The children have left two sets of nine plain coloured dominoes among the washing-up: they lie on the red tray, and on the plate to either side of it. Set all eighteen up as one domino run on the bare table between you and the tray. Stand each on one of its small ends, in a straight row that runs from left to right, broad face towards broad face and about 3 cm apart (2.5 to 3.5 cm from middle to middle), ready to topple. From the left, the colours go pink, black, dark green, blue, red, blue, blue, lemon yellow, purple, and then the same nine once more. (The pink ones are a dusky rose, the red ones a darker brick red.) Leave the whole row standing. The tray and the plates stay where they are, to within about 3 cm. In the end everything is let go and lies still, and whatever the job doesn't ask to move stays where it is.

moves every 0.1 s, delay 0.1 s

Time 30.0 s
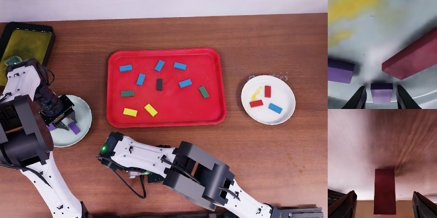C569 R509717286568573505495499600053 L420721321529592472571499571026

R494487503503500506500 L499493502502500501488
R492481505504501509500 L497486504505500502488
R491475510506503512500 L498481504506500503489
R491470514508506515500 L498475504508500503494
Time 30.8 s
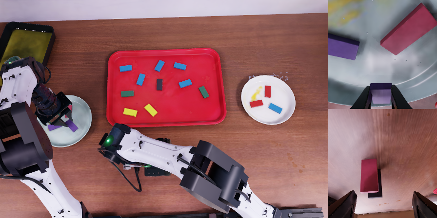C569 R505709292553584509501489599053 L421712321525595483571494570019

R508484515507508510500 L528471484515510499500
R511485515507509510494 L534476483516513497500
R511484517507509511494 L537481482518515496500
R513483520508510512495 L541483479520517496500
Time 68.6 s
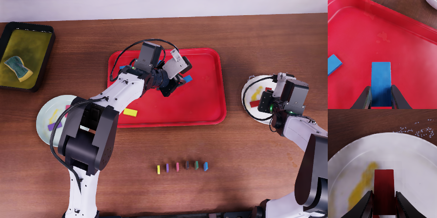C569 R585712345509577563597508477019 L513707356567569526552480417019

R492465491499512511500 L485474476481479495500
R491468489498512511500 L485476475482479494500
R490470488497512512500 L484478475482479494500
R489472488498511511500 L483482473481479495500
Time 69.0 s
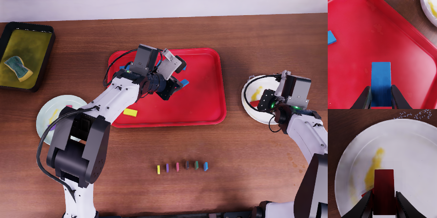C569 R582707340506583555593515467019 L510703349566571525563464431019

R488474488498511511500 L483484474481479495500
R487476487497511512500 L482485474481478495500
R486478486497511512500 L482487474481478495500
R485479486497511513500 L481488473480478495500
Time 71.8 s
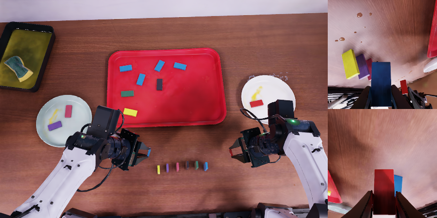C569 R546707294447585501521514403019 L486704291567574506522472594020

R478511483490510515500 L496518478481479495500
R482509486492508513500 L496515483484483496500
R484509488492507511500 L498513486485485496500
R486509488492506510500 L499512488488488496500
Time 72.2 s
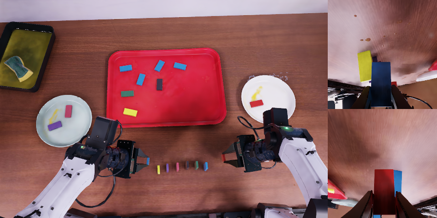C569 R543711292439580501512510401019 L486708288569572507506485599020

R487509489493506510500 L499513488488489497500
R490507490494505508500 L498512488489491498500
R491506490495503507500 L499512489491493499500
R492506491496502506500 L499513489492494499500
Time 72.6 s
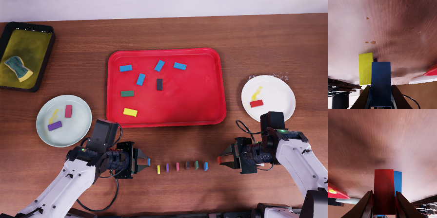C569 R541713292436577500508506400019 L486710288570571507499491600020

R492507491496502506500 L499515489493495499500
R492507491496502505500 L499515488493496499500
R493504491497501505500 L498511488494497499500
R494502491497501504500 L498508488495498500500
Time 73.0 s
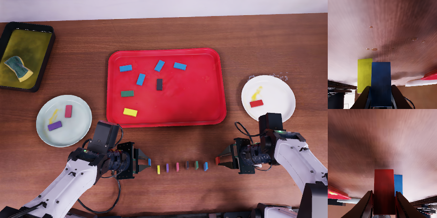C569 R540715291435576500506505400019 L486713288570571507495494600020

R495501492498501504500 L498506489496498500500
R495501492498501504500 L498505490497499500500
R495501492498501504500 L497505490497499500500
R495501492498500503500 L497505491
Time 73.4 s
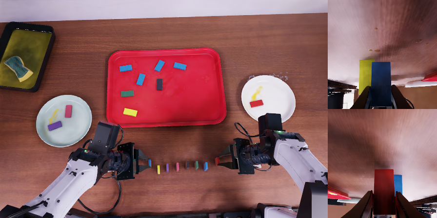C569 R540715291434575499506504400019 L486713287570571507495496600020

R496500494 L498503493
R497499497 L499501496
R499499498
hold
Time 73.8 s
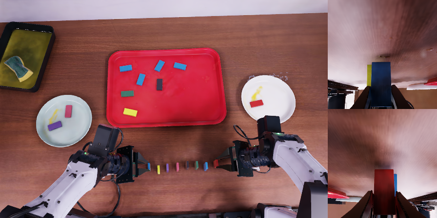C569 R539715289432574498505502400019 L486714285570572506494498600019

hold
hold
hold
hold
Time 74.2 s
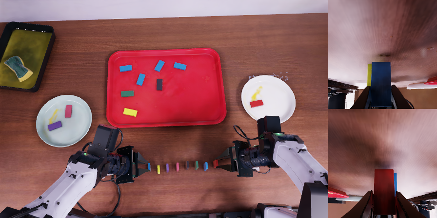C569 R539715289432574498505503400019 L486714285570571506494498600019

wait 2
R500502500499500500500 L500502500499500500500
R500504499497500500500 L500504499498500500500
R499506498495500500500 L500505498497500501500
R499507497495500500500 L500507497496500501500
R500505498496500500500 L499506497497500501500
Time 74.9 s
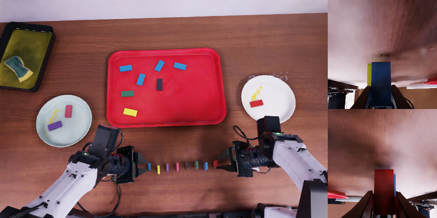C569 R539716289432573496506500400019 L486714285570571505494499600019

R500503499 L499505497497500501500
R500503500 L500504498
R500503500 L500504499
R500503500498500500535 L500504499498500501534
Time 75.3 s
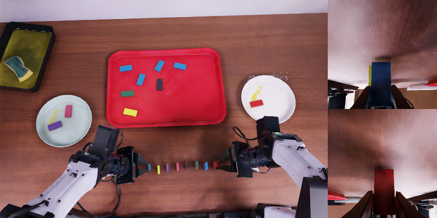C569 R539716288432573495506499400027 L486715285570572504494500600027

R500502500498500500535 L500504499498500501534
R500502501499500500519 L500502499499500501519
hold
R502496503503502500500 L497496501503499499500
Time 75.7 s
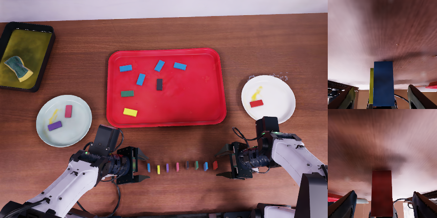C569 R538717288432573494506497400053 L486715284569572503494501600052

R505492503507503500500 L494491501507497498500
R510486507510505497500 L490484504512495497500
R515483509512506495500 L486477509516492496500
R519484513509504490500 L483475519512491499500
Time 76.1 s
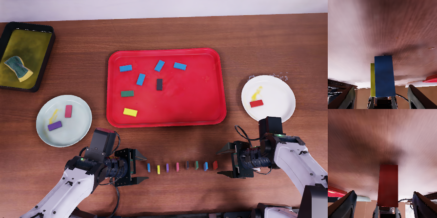C569 R540712291433574505502508400053 L483711286571569516488489599052

R522488515504502485500 L480475525506491502500
R525488521503501482500 L480475531503491504500
R526488527505501481494 L482472545503493505494
R526490527504500480494 L483476548500495506494
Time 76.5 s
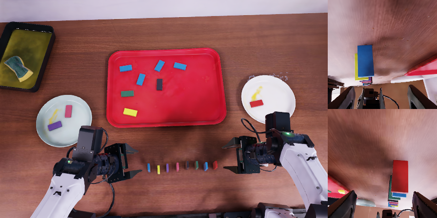C569 R545709295442581508502511401051 L478705291568570521479491597050

R526492526502500480495 L483480550497496507495
R520495519501500484500 L486485537500498506500
R520496519501501484500 L487486540501498506500
R521496521501501482500 L486488542499499506500
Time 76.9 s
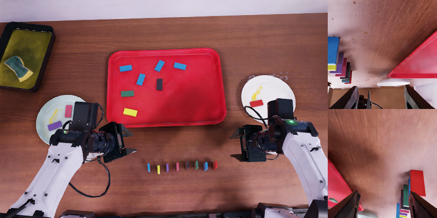C569 R550707301454588508505512401046 L475702303564575517476499597046

R523494526502500480500 L485488550498499506500
R519495520502500484500 L487490539501499505500
R520496520502501484500 L487491538502500505500
R521496522501501483500 L487492540500500505500
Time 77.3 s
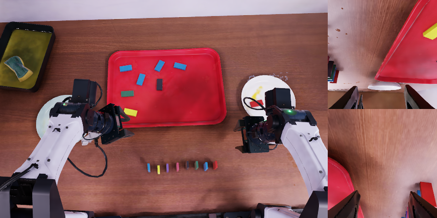C569 R554707307466594509508512401046 L473700314561578513475504597046

R522494527502501481500 L486492550500500505500
R519495521502501484500 L487493539502500504500
R520496521502501483500 L487495538503501504500
R521496523502501482500 L487495541502501504500
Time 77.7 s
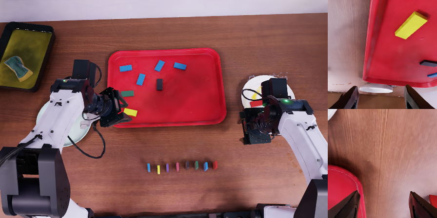C569 R558706314478597510510512401046 L471699326559580510474506596046

R523495528502500480500 L486496549503501505500
R520495521502501483500 L487497537503501504500
R521496522502501483500 L487497536504501504500
R522496524502501481500 L487497541504501504500
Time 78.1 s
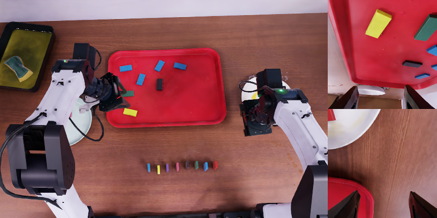C569 R562707321493599510513511401046 L469700339557581509475506597046

R523496529503500479500 L486499549504501504500
R520495521502501483500 L487500535504500504500
R521496522503501483500 L487502534505500504500
R522496527503501481500 L487501539505500504500
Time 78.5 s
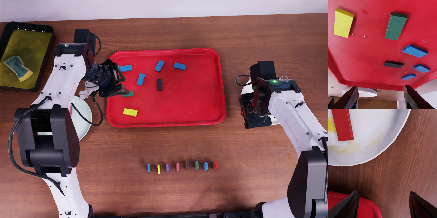C569 R565708326505599510515509402046 L468701349556582510475505597046

R522497531503500479500 L486503547506501504500
R524499533504500478500 L484508546506500504500
R525500533505501477500 L484511545506500504500
R525500531505501477500 L484510542506500504500
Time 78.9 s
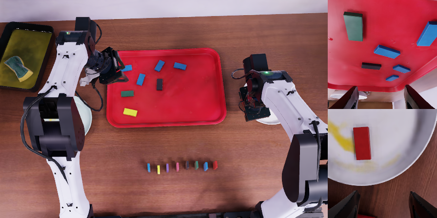C569 R570710334521597511518508402046 L466704363555583514475500597046

R523501527504500479500 L485513536505501504500
R520500523504500481500 L486514529505501503500
R518500519503500483500 L487513523504500503500
R515498517503500485500 L488510519504500503500
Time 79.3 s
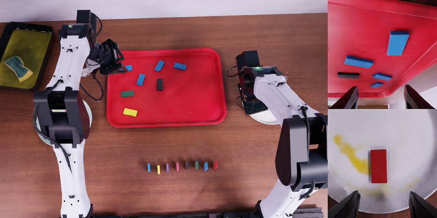C569 R573714340535593513520506402046 L464709373554583516476497597046

R513496514503500487500 L489506516503500503500
R512496512504500489500 L489506511502500503500
R510496511503500491500 L489507509502500503500
R509499509502501492500 L489508507
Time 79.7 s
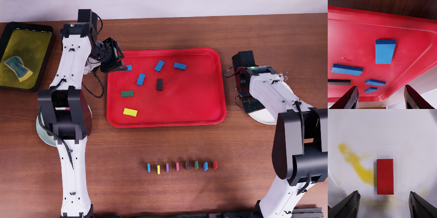C569 R575715342541590515520507402046 L464712375553583516476497597046

R508501507501500492500 L489508507
R508500508502500492500 L489508507501500502500
R508499508503500492500 L490508508
R508498506502500493500 L490506507
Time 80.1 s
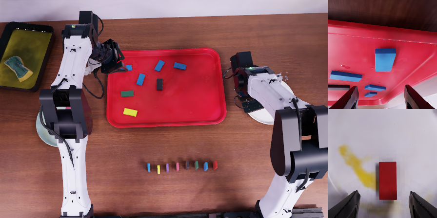C569 R575717344543589515521507402046 L464715376553583515476498597046

R508498503501500493500 L490503506
R507498502500500494500 L490500505502500502500
R507498502500500494500 L490499505502500502500
R507498501500500494500 L490499505502500502500
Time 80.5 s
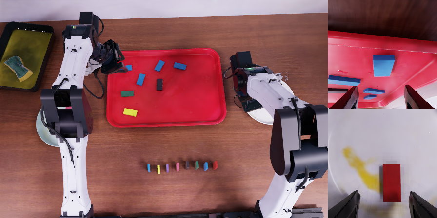C569 R576717344544589516521507402046 L464715376553583515476498597046

R507497502500501494500 L490499506502500502500
R506497501500501495500 L491500504
R504497502500500497500 L494501502
R502496502 L498501500
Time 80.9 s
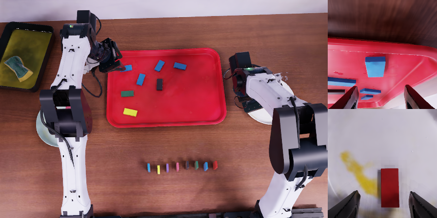C569 R577717344547587515521506402046 L461715378552584517475496597046

R500497502
R500497502
R499498502
hold
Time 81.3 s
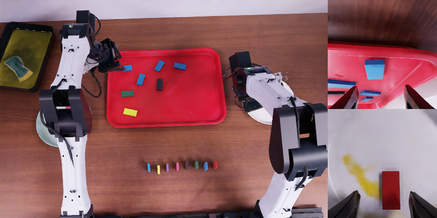C569 R577716344548586516521506402046 L461715378551584517476496597046

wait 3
R499508497498500500500 L501509498498500500500
R500516493495500500500 L501517495496500500500
R500520492494500499500 L501521494495500500500
R500520491494500499500 L501521494495500500500
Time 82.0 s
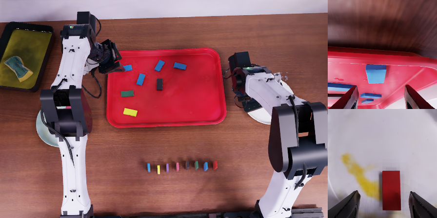C569 R577719344548586513521503402046 L461718377551584515476498597046

R500514493496500500500 L501515495496500500500
R501509494497500500500 L501510496
R501506494 L501505498
R501506495 L501504498
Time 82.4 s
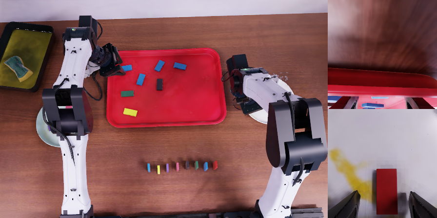C569 R577722343549587511521501402046 L461721376551585513476500597046

R501506495498500500494 L501504498499500500494
R501506495498500500494 L501504498499500500494
R501505495498500500488 L501504497499500500488
R501504495498500500488 L501504497499500500488
R501503496499500500488 L501504497499500500488
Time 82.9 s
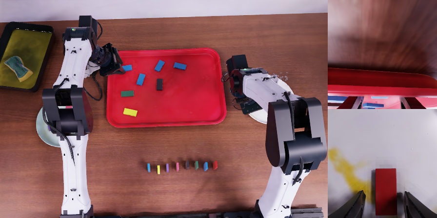C569 R577722343549587511521500402029 L461721377552585513476499597028

R501502496499500500488 L501503496498500500488
R500493499502500500488 L500491497500500500488
R499485502504500501488 L500480500503500500488
R499481502505500501490 L500474500504500500489
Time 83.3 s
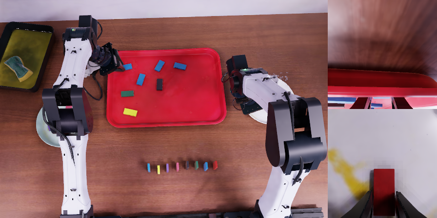C569 R578722342549586511521500402019 L461721377552584514476499597019

R498476503507500502494 L500469501505500501494
R495468504508498502494 L500460499507503501494
R493462505508496502494 L501451497510505501494
R482458507506492502504 L502448496514511500504
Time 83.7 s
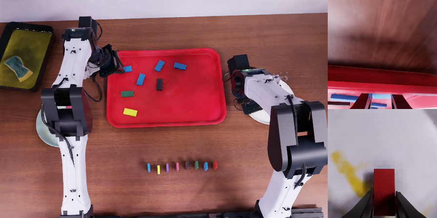C569 R577716342549586515523504403019 L461718373552585511478501598019

R473457508503489501500 L502448494518516500500
R473462511504490502500 L502457497516515500500
R468464519507489502500 L503462495516516499500
R463466519506489503500 L503465493517518498500
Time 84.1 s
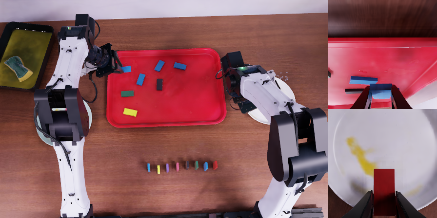C569 R569710342548586517534500406019 L462713369552585510493492599019

R462469519506489503500 L503465493516516498500
R459474520506489503500 L502463494518517498500
R458482518504489502500 L501462493520518498500
R461487516502490502500 L501464494518516498500
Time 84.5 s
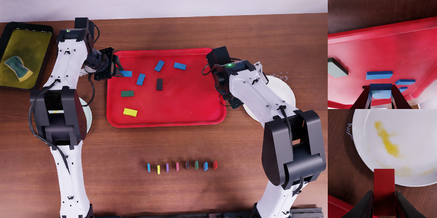C569 R556705346545586525546502411019 L462711363555583509509483598019

R460496515501490501500 L501465493519517497500
R460501515501490501500 L501467492519517497500
R462501514501490502500 L501469492518516497500
R463505514502490502500 L501469492519516498500
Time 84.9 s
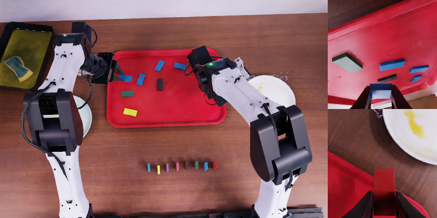C569 R546708348543586527554499416019 L463709359557582508522475594019

R463509515502489502500 L502469491520517498500
R465510515502490502500 L502470492518516498500
R470516513502489502500 L502470490520518497500
R474520513503489503500 L502472487522520497500
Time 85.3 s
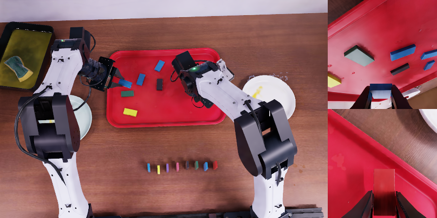C569 R537714350540586531563498422019 L463707354559580507537465586019

R482521509501491502500 L502473483523522497500
R490525500498492500500 L503473484524523497500
R495520497497495500500 L503474484525523497500
R496513497497497500500 L503475484526523497500
